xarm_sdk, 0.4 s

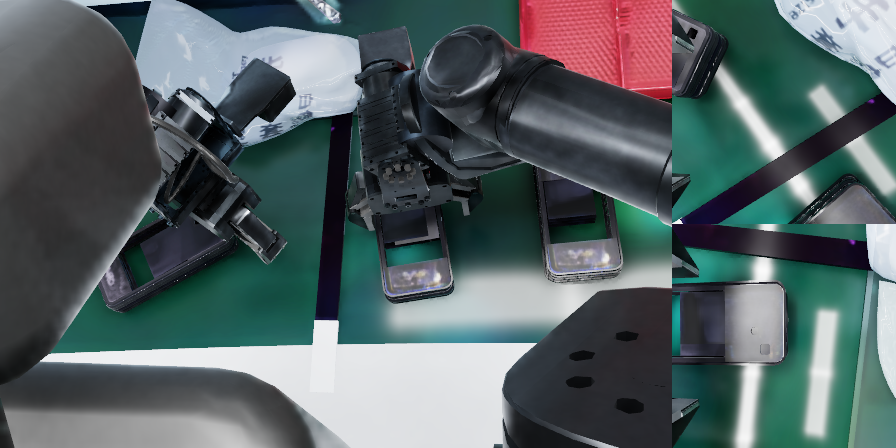R 348 -72 42, 0 1 -100, 17 -99 0, 94. L 323 118 54, -1 0 -100, -56 -83 1, 93. Camera 4 -192 879, 36 23 -91, 8 -97 -21
right.set_servo_cartesian([347.6, -72.2, 42.5, -179.7, -0.2, 9.8])
right.set_gripper_position(748)
left.set_servo_cartesian([323.2, 117.8, 53.7, 179.6, 0.1, -33.9])
left.set_gripper_position(744)

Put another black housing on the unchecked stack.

right.set_servo_cartesian([345.9, -65.1, 31.2, -180.0, -0.3, 10.2])
right.set_gripper_position(751)
left.set_servo_cartesian([323.2, 117.6, 53.6, 179.7, 0.1, -33.8])
left.set_gripper_position(747)
